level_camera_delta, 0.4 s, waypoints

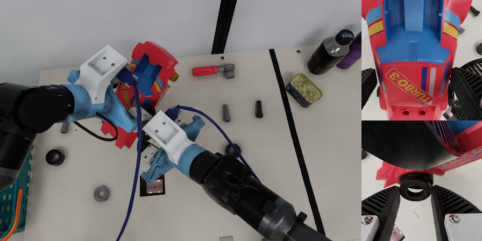R -72 552 162, -58 65 50, 66 1 75, 39. L -112 495 229, 39 81 43, 75 -1 -66, 93. Camera 723, -1 94 33, 100 1 0

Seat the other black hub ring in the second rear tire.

R498502503501500499487 L499500500500500500461
